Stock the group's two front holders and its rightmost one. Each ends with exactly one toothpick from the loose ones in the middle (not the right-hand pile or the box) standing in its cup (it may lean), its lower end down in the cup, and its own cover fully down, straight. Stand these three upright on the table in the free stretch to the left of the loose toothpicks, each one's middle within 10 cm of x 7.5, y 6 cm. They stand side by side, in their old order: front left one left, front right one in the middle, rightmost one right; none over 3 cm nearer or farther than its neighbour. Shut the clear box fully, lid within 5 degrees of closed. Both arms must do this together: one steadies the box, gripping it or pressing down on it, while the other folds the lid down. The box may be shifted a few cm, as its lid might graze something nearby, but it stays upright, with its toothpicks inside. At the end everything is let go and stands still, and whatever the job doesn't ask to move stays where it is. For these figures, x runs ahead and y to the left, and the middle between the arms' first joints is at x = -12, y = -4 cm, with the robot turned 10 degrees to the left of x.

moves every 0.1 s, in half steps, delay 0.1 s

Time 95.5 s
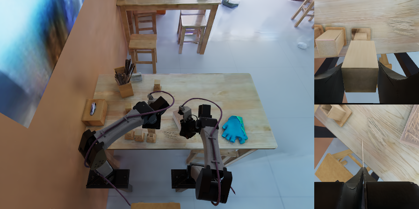C559 R529719330441575530573533560000 L491713338503594534600500492042

L499504498
L499504498
L497504499
L497504499
L497504499
L497504499
L497504499
L497504499
R490498502492504497500 L485502500
R479496502487510495500 L470500502
R460496504470524486500 L440496506
R448496506458538476500 L414488512
R440496512446550470500 L391486513
R440498512442560464500 L381486511
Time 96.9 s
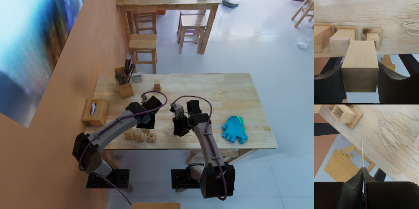C559 R517716330448583518577537551000 L478713340501594535600501496042

R440500512440566460500 L386490508497508499490
R438498517444568458500 L396494506496510500490
R437496520446568460500 L425498503496512500490
R433496521448566459500 L446500501496514500490
R437504520457558464500 L475500497495514498490
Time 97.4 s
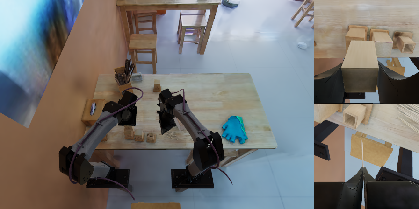C559 R500713330473596490596528508000 L457711342500594535600502497042

R439512521465550467500 L490502498497512497490
R459526517477538475500 L500502496497508497490
R474538515489526483500 L500502496497506497490
R491536510495516487500
R499532507499510492500
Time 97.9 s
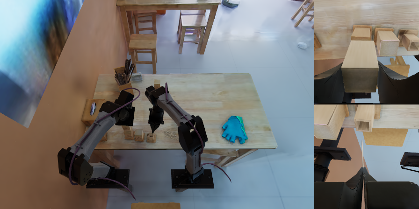C559 R490716332481596477598515484000 L456711342501594534600501493042

R503526507501506491500
R508524503501504491500
R511524500498502490500
R513524499498502490500
R513524501499500492500
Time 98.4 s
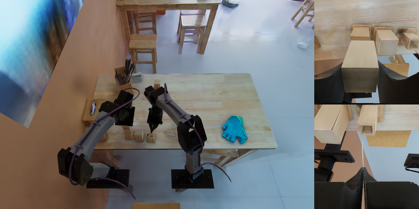C559 R489716333481596478597516482000 L457711342503594534600500492042

R513524501499500492500
R511520500499500492500
R509514501500500494500
R507506501
R503502501
